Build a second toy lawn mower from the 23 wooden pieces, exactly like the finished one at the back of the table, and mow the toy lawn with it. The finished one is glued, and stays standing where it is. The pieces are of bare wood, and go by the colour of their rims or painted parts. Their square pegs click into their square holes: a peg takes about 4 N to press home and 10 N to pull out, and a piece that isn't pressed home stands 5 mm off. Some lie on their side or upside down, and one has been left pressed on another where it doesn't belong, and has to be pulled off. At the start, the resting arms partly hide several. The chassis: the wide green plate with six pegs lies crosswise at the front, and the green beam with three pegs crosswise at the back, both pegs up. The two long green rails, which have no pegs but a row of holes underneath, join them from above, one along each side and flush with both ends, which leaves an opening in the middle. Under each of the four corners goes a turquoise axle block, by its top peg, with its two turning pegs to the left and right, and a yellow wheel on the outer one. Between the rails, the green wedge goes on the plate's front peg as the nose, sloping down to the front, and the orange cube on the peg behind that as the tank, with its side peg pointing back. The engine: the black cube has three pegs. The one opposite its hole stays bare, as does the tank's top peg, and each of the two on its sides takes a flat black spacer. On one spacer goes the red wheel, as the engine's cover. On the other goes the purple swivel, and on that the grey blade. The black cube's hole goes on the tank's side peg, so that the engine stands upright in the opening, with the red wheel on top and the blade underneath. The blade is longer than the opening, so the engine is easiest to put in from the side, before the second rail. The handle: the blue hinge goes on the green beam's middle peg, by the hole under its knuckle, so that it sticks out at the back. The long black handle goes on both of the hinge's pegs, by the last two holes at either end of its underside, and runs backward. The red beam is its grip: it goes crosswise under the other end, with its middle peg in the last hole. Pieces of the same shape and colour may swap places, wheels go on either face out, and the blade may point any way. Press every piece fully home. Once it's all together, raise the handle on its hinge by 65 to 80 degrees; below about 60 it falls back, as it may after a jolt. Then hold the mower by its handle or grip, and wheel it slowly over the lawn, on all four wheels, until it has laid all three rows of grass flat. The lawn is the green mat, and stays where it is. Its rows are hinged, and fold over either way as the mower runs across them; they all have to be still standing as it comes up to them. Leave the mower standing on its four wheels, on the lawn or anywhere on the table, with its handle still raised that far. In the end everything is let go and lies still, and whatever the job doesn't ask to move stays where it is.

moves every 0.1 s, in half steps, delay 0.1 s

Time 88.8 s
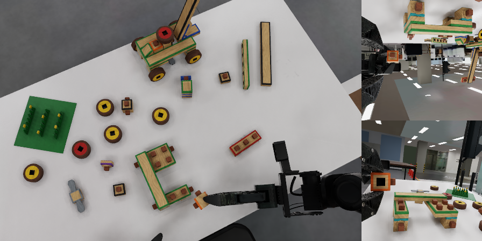C572 R506718266401511493510599511031e631662237 L487716250566497575501400495047e427670135

R413486445486498523490
R452492471493500513490
R483498487
hold
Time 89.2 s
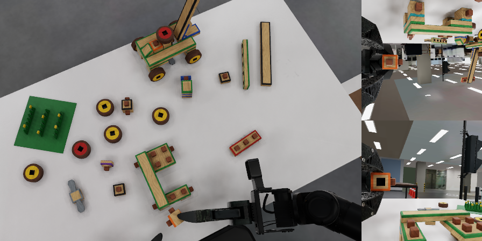C572 R495716259400501492500600504031e623672232 L487716250566497575501400495047e427670135

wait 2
L510500511500498500500
L519500523500496500500
L530498535
L535496540
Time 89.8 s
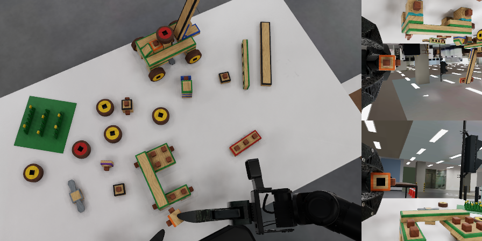C572 R495716259400501493500600505031e623672232 L490716255564497577501400495047e429673136

L527496532
L520498520
L512500509
L509500504
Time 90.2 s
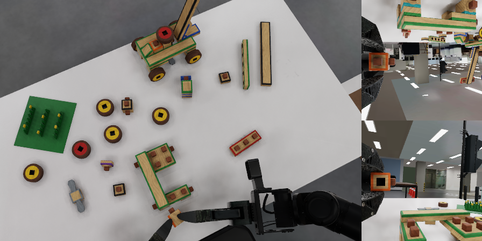C572 R495716259400501493500600505031e623672232 L494715259564496577500400495047e432677139

L504502501500500500460
L502502499500500500460
L505504497498500500461
L507498498498502500470
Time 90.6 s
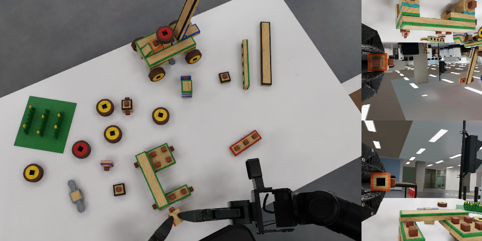C572 R495716259400501493501600505031e623672232 L493715260564496577501400495031e432677139

L507498498498502500470
L505498497500502500470
L505498497
L505498497
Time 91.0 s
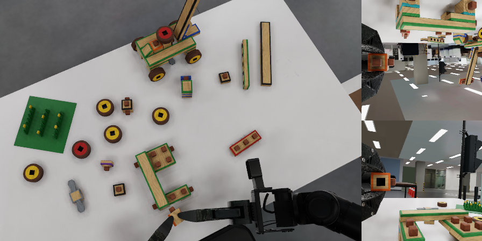C572 R495716260400501493501600505031e623672232 L493715260564497577501400495031e432677139

L505498497
L505498497
L505498497
L505498497
L505498497
L505498497
R499500498500500500517 L505498497
R499500498500500500517 L505498497
R499500498500500500516 L505498497
R500500500500500500508 L505500497
R518500503
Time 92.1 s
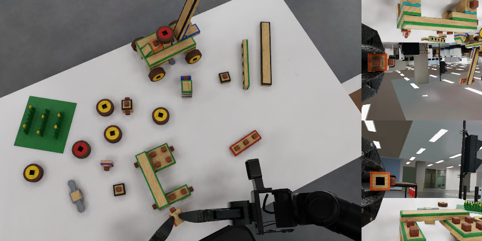C572 R495716259400501493501600505046e624671232 L494715260564496577500400495031e432677139

R536500503
R570504508
R595502510
R566506507
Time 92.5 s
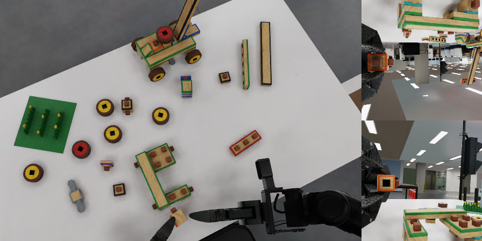C572 R506715260400500493499600505047e628667233 L494715260564497576501400495031e433677139

R526508503
hold
hold
hold
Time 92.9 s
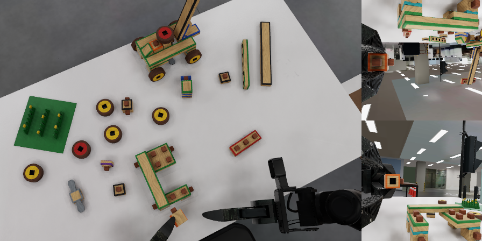C572 R510716260400501493501600505047e632662234 L494715260564497576501400495031e430676141

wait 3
R516506533510502492500 L470506503507512512490
R531510566519506484500 L443514506514526526490
R547514599531510475500 L411520516523536541490
R554516611537512470500 L407516517527544546490
R560516621540514467500 L398514521528548553490
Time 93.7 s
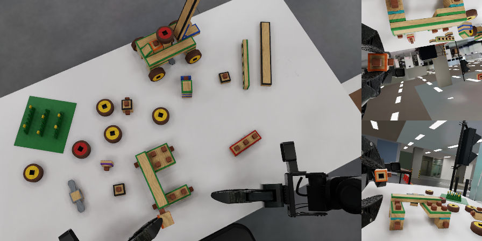C572 R518719278402517502517596523047e635656238 L482719259582504557521405478031e420673152

R561516623540514465500 L395512523529548555490
R562516621540512465500 L391508524532550554490
R558514618540512467500 L394508520530550553490
R550514602532510473500e500494506 L389508521529550555490
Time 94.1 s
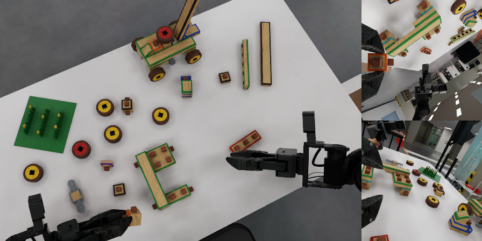C572 R530723303409538519542579545047e638649242 L461722262591529528540425447031e408667169

R542512585524508477500e497502503 L389508521530550553490
R522504549513506489500 L389510521530550553490
R506498518505502497500 L390512519530550553490
L392514520530552551490
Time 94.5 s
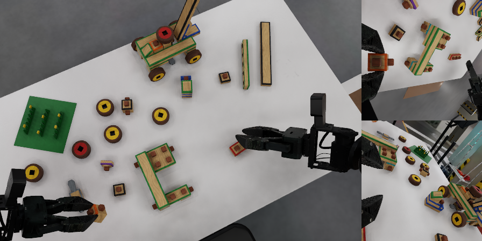C572 R535724314414544527551569551047e638648243 L438725264579561505538456419031e404660182

L390518519528550551490
L394524518528550553490
L397528517528550553490
L414536513527550548490
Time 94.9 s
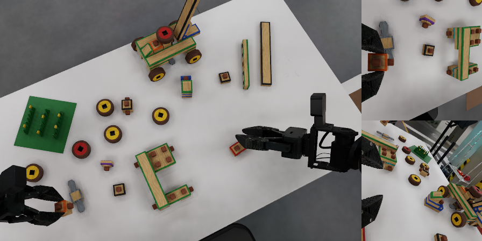C572 R535724314414544527551569551047e638648243 L416730267550586495515486402031e402656188

L427542512525546546490
L461554507517532531490
L484564500510518517490
L497544497504508507490
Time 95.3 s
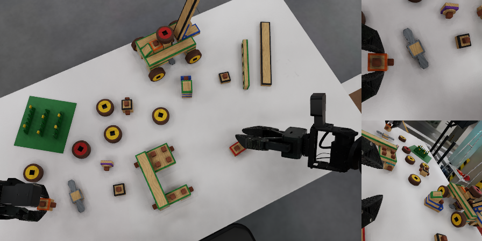C572 R535724314414544527551569551047e638648243 L406740270527596499492501400031e402655190

L503518495
L503506497
L503506497
L503506497
L503506497
L503506497
L503506497
L503506497498500500517
L503506497498500500517
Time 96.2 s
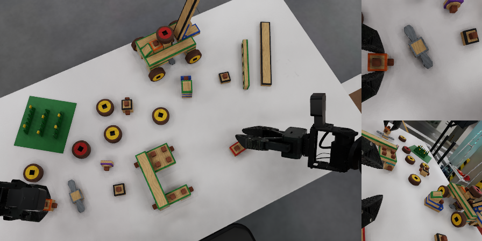C572 R535724314414544527551569551047e638648243 L406742270526597499491502400031e402655190

L503506497498500500515
L500502498500500500507
L498492500
L494480500
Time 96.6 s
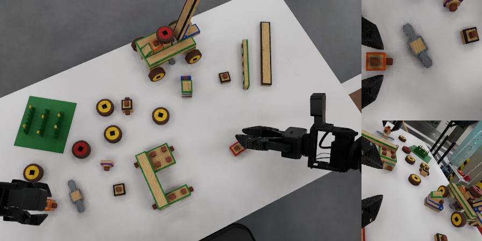C572 R535724314414544527551569551047e638648243 L406742269526596498491501400046e402655190

L485458500
L481440503
L486458507
L494482507
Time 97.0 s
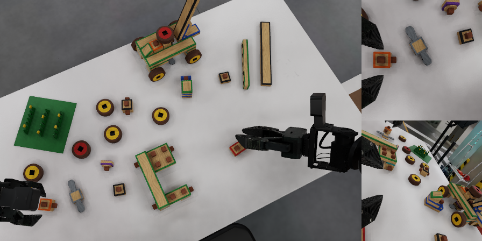C572 R535724314414544527551569551047e638648243 L404734269526596499491501400046e401653189

L500496502
hold
L489462501
L479428501
L492414531518488488500
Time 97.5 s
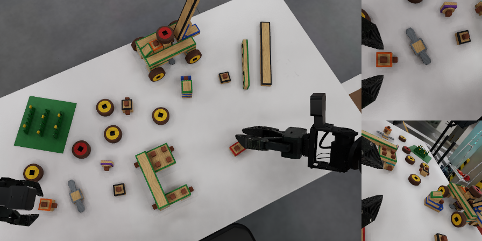C572 R535724314414544527551569551047e638648243 L403728269527596498491500400046e400651188

L515420555532478473500
L545442582538472466500
L567458602538466464500
L585468611535466461500
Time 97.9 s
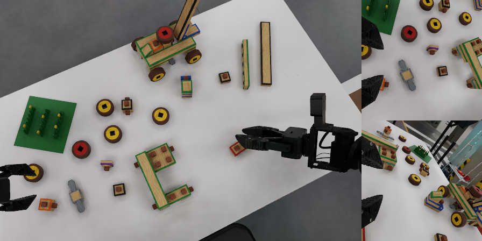C572 R535724314414544527551569551047e638648243 L410715285544585529514525404046e399651184

L585468613532466463500
L578468615528462464500
L575468616526458463500
L570476621523450460500
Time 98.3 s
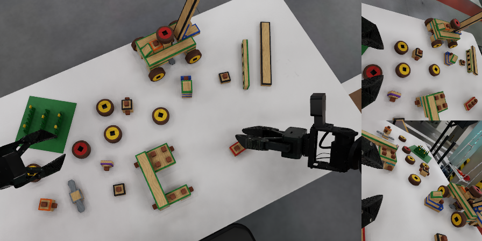C572 R535724314414544527551569551047e638648243 L425708310551562560548537421046e404660187

L568482623519444457500
L561508609509436457500
L556528595501432457500
L558568556487432464500
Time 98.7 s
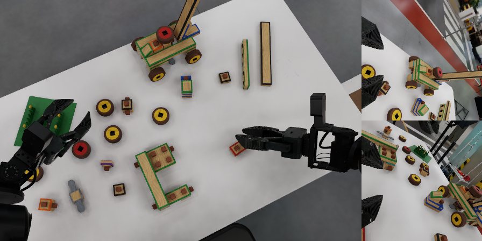C572 R535724314414544527551569551047e638648243 L436709333531544584587522456046e417673193

L561592526477432467500
L571604489467440475500e619566528
L580602469461450482500e619550535
L578574479463466491500
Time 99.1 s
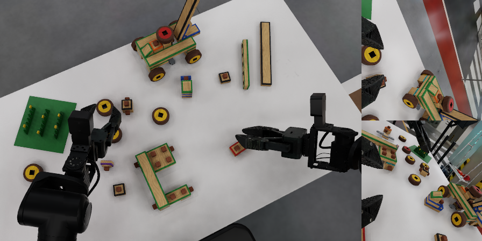C572 R535724314414544527551569551047e638648243 L448729333501559580600502497046e437684201

L578554495464478495500
L542522507480488499500
L516498508
L490500499e488498499
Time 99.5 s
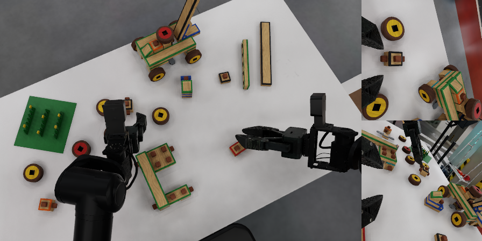C572 R535724314414544527551569551047e638648243 L459736333495571570600500507046e450686209

L494500500e488498499
L494500500
L496498501
hold
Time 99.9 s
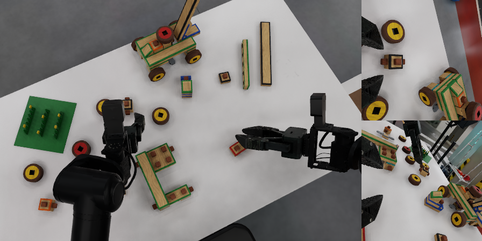C572 R535724314414544527551569551047e638648243 L458736333495571570600501507046e450686209

hold
hold
hold
L497512512
L496524522502500500500
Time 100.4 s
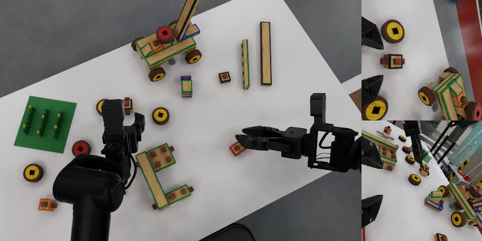C572 R535724314414544527551569551047e638648243 L458737334495571570600500507046e449685210

L498536531
L503540536e488476532
L501530527e482476530
L489520518
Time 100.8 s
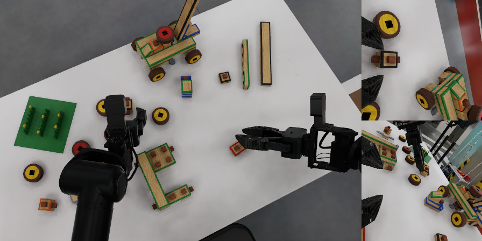C572 R535724314414544527551569551047e638648243 L458743340495571571600500507046e449682214

L496512509
L503506505
L505502503500502498460e486492505
L503500503500500500460e487492503
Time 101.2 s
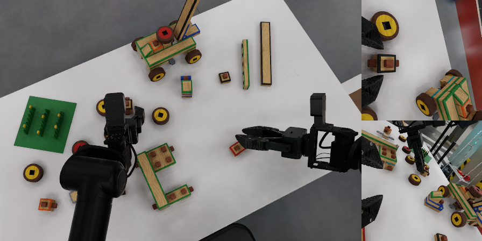C572 R535724314414544527551569551047e638648243 L458744341496571571600499507038e447680216

L494502500500500502462
L500502500500500500470
L499502498500500500470
L500502498500500500470
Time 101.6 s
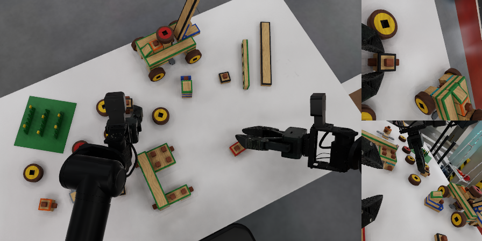C572 R535724314414544527551569551047e637649242 L458744341495571571600500507031e445680216

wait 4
R468482498493510504500 L500466498502504507490
R433466495485520509500 L501430496507508512490
R396442486477530517500 L515402483521524530490
R380434486472538520500 L525400465531536547490
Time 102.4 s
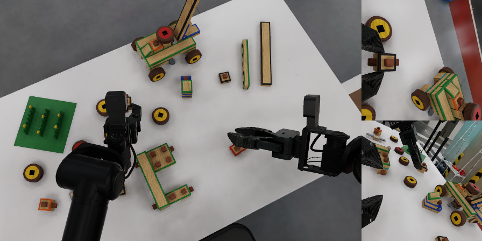C572 R525720314417545535556575536047e634655240 L457732340492565576599511501031e440680212

R364424484469540523500 L539418444535544557490e414496426
R359420484467542525500 L549424438537546557490e411480430
R360418483469542525500 L548436434536548559490
R362418481471540526500e352626450 L549436436536548559490
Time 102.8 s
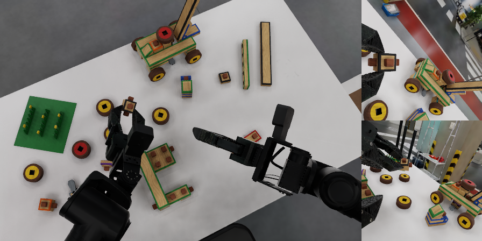C572 R500708312426545550552586500047e620674232 L463716329496539592582554481031e425677200

R378428483476532523500e349602459 L545446439533544556490
R394434487478526521500 L542448443532542554490
R440460493489514512500 L535450451527536546490
R472478495498504508500 L530454456523530539490
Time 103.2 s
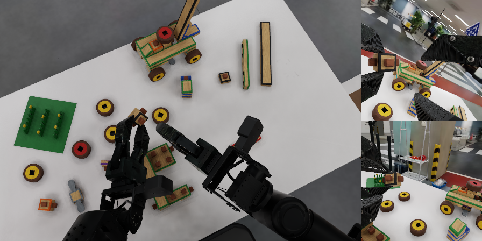C572 R481697309431544557540589479047e598689226 L470705318512518598549584478031e413669192

L519470476511518521490
Re506498508 L508492492502506507490
Re506498508 L502496500
hold
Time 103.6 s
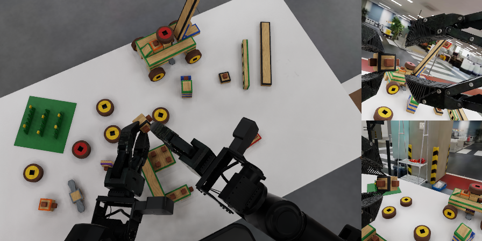C572 R481696309431544558539590479047e596690226 L472702315517515597539590480031e409665190

hold
L501496502
hold
R494510509
R487518519500498502500
R476524529
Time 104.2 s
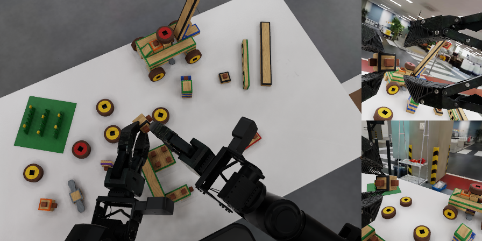C572 R480698311430543557539590479047e595690228 L472702315517514597539590480031e409665190

R469522533
R471516524
R478510515
R487504509
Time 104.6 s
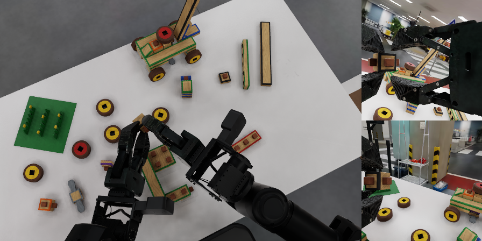C572 R475702316430543557539590479047e591691231 L472702315517514597539590480031e409665191

R493502504e505496520
R498500501502500500460e510496517
R500502500502500500460
R500502500500500500461
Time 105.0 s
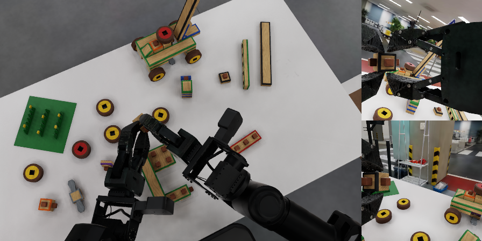C572 R474702316430542557538590480031e591691234 L472702315517514597539590480031e409665191

R502502500500500500470
R502502500500500500470
R502502500500500500470
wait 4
L500500500500500500517
L500500500500500500517
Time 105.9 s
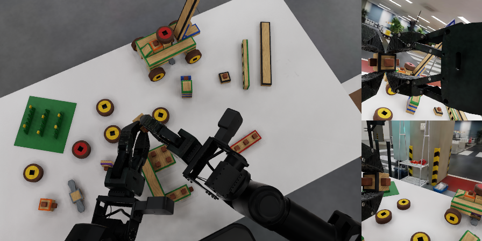C572 R474702316430542557538590480031e591691234 L472702315517514597539590480031e409665191

L500500500500500500515
R498496500 L500500498500500500507
R498496500 L497498481
L492496465
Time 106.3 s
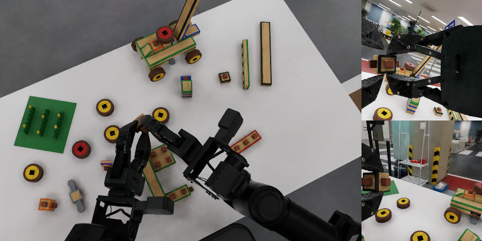C572 R474702316430543557538590479031e591691234 L472701314518514597539590480046e408664188

L484496432
L485492407
L492498434
L500502475
